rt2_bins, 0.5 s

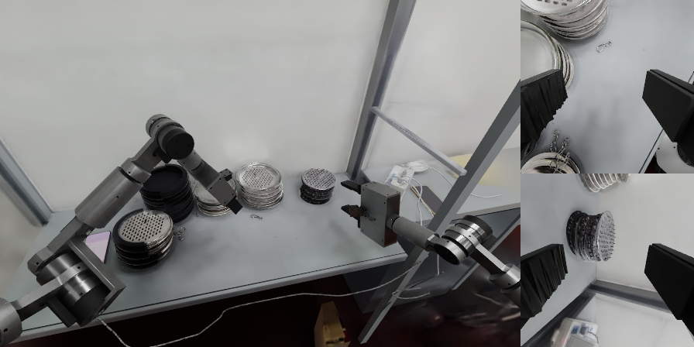R 796 -257 131, 88 35 -33, 31 12 94, 72. L 754 96 158, 28 -32 -90, -75 -66 0, 72. Base. Camera 252 2 643, 79 0 -62, 0 -100 0

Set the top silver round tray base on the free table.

0 128 128 128 128 128 128 1 128 128 128 128 128 128 1 142 141 124
